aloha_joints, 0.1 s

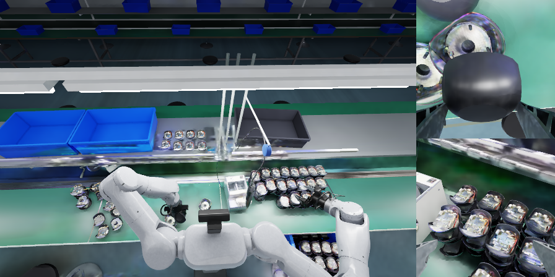R joints -4 41 -3 -99 60 9 62, 256 -502 295, 72 38 -57, 49 -87 4, 82. L joints -40 -55 78 -126 -168 27 24, 196 188 90, -28 -11 -95, -1 -99 11, 58. Camera -112 36 1226, 63 -3 -77, -4 -100 1
[-0.697, -0.958, 1.369, -2.206, -2.934, 0.478, 0.427, 0.70, -0.063, 0.717, -0.055, -1.732, 1.045, 0.158, 1.083, 1.00]

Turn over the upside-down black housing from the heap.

[-0.792, -0.819, 1.428, -2.288, -2.656, 0.384, 0.327, 0.62, -0.063, 0.717, -0.055, -1.732, 1.045, 0.158, 1.083, 1.00]
